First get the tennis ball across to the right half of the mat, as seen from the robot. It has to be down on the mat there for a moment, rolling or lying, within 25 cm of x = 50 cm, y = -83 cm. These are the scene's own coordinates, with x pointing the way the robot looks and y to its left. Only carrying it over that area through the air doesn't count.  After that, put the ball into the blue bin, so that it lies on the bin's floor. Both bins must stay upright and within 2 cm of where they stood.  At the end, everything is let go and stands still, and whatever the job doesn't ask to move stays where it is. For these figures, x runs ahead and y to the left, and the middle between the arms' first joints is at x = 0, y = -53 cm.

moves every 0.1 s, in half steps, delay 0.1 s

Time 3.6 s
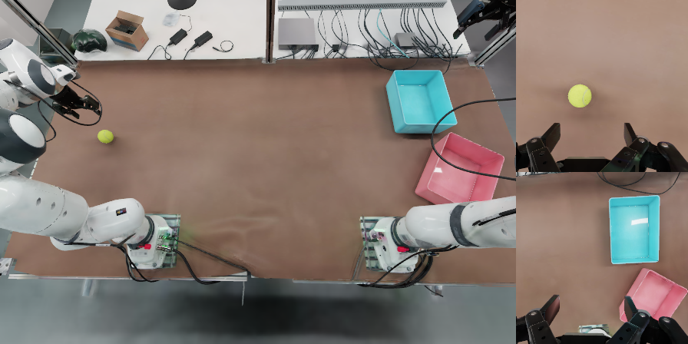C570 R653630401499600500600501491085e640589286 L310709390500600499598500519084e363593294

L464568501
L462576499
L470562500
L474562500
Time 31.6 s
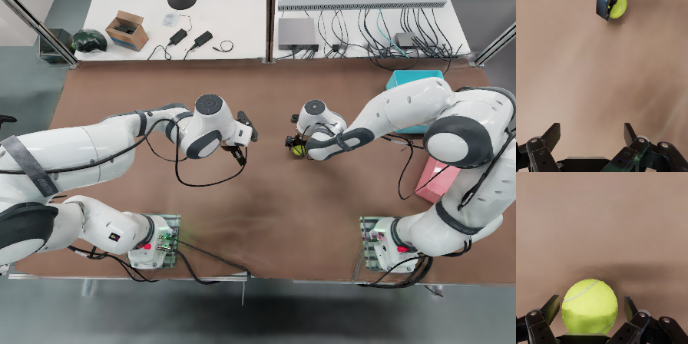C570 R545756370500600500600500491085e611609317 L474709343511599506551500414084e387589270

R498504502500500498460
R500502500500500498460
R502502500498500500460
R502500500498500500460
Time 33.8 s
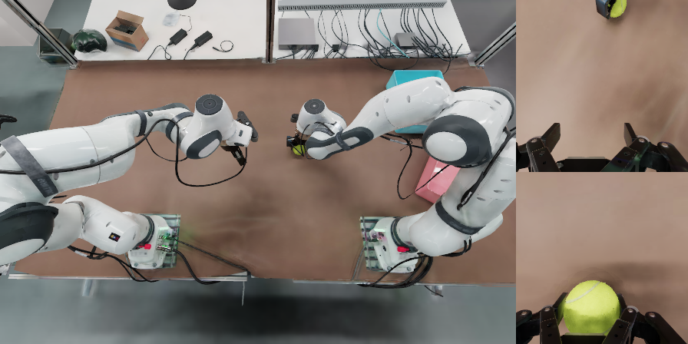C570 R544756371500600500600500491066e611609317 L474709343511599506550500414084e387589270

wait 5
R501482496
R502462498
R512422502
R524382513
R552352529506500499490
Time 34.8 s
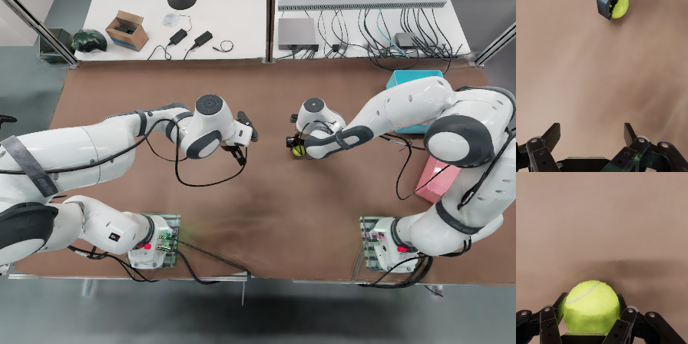C570 R544754369500600496600500491066e612608316 L474709343511599506550500414084e387589270

R580338540508500499490
R572376529510500499490
R593396528510500497490
R607410528508500497490
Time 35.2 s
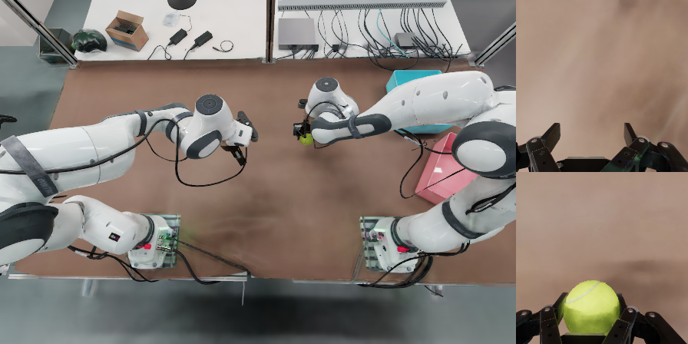C570 R551735375499600497600500491066e619600308 L474709343511599506550500414084e387589270

R611424531506500499490
R612432537508502499490
R610440536508502499490
R582452523508502499490
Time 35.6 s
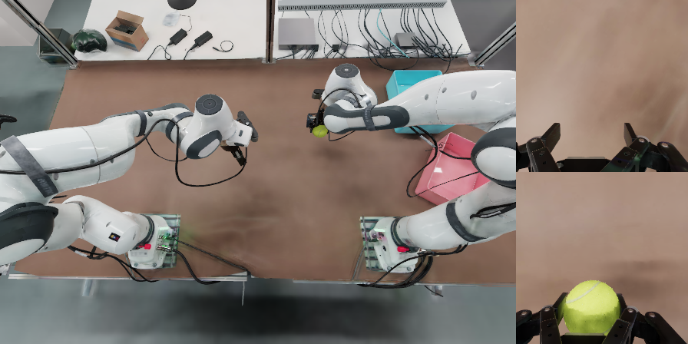C570 R565727380499600496600500492066e624595301 L474709343511599506550500414084e387589270

R580458523508502499490
R584460525508502497490
R597460531508502497490
R582462525508502499490
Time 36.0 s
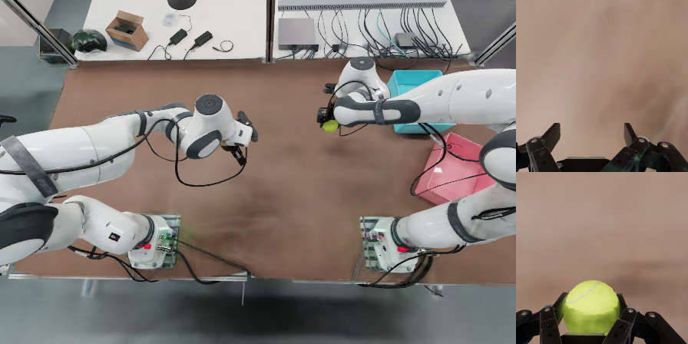C570 R576724384499600496600500492066e627594299 L474708343511599506550500414084e387589270

R584464527508502499490
R588464526508502499490
R597466531508502497490
R582466525508502497490
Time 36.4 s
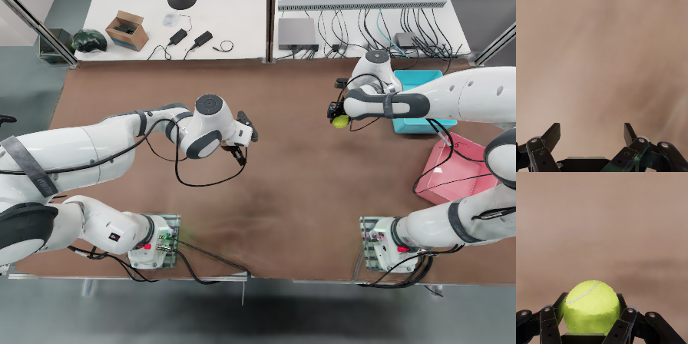C570 R587723389499600497600501492066e629593298 L474708343511599506550500414084e387589270

R584468525506502497490
R586470527506502499490
R593470534506502499490
R579470530508502499490
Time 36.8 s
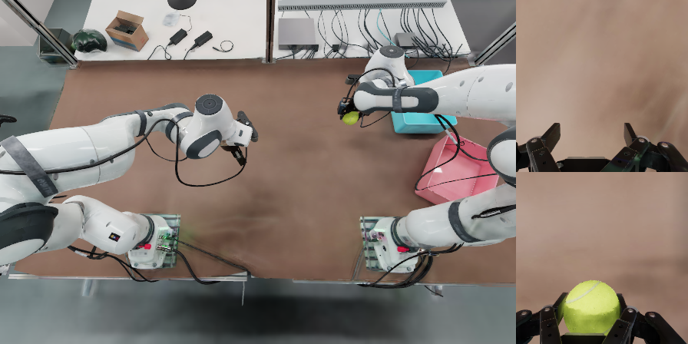C570 R598722393499600496600500492066e632593298 L474708343511599506550500414084e387589270

R581470531508502499490
R581470535508502499490
R590470540506502499490
R574472536506502497490
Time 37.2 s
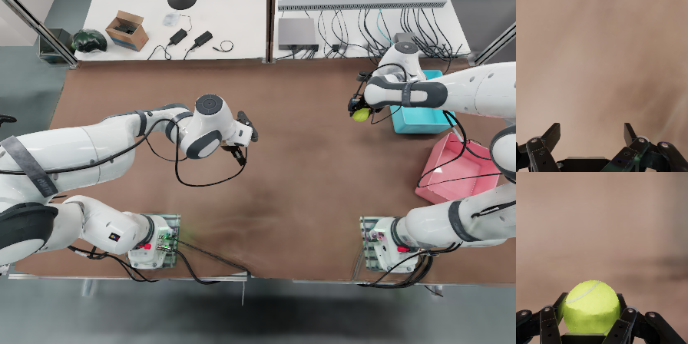C570 R610722396499600497600501492066e634593298 L474708343511599506550500414084e387589270

R576474538506502497490
R578478540
R589482546
R576484542
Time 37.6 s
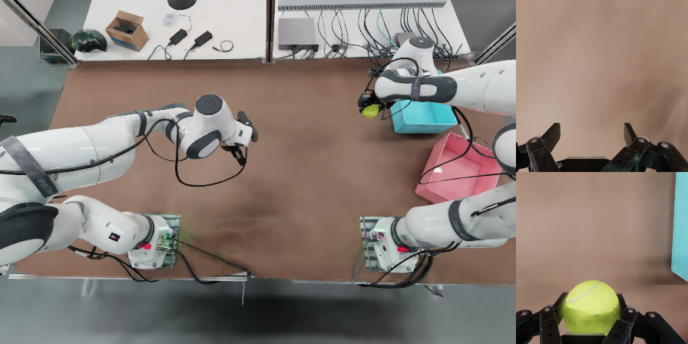C570 R619720399499600498600500491066e636593298 L474708343511599506550500414084e387589270

R581488546
R581490548
R592490552
R577490546
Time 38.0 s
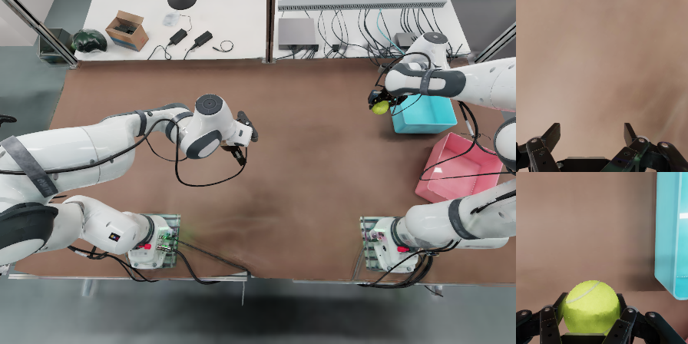C570 R632720404499600498600501491066e638594300 L474708343511599506550500414084e387589270

R579490548
R583490549
R592488552
R579488546
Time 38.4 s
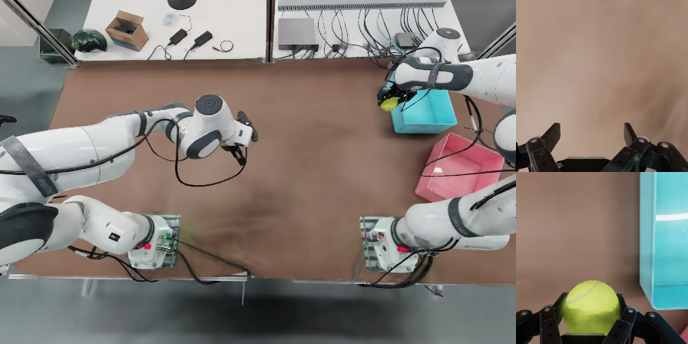C570 R643720409499600498600501491066e641596304 L474708343511599506550500414084e387589270

R583488547
R585490549
R594488552
R579488546
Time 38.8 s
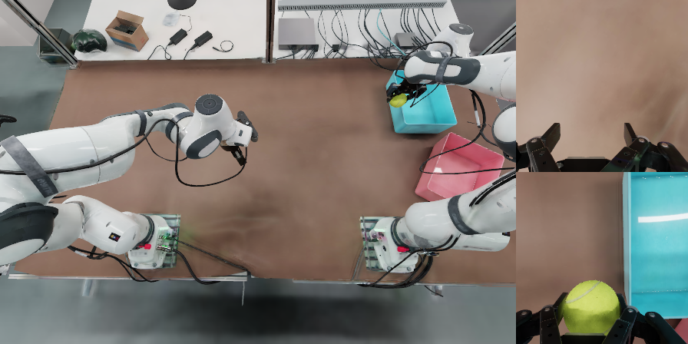C570 R653720413499600498600501491066e644598308 L474708344511599506551500414084e387589270

R583492547
R587494549
R596494552
R581494546
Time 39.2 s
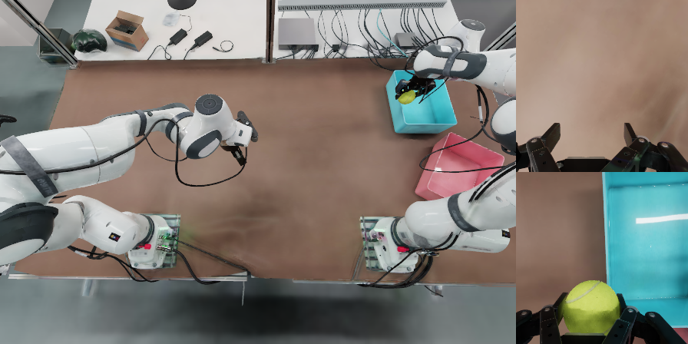C570 R664720418499600498600501492066e647601312 L474708344511599506551500414084e387589270

R583502547
R583508547
R592514550
R579508544
